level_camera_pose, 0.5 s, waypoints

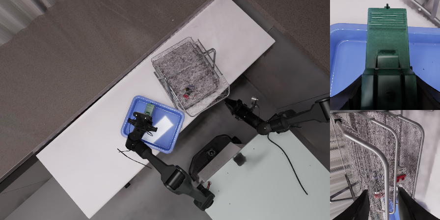R 327 1112 205, -63 43 65, 23 90 -38, 30. L -100 1179 127, 21 80 57, 94 -1 -33, 43. Camera 1288, 0 99 14, 100 0 0
R582778301437543565523590462030 L475795282521580557594499467043

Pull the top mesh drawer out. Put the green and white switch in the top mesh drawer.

R582778301438543565524590463031 L503762294515574565597501477000
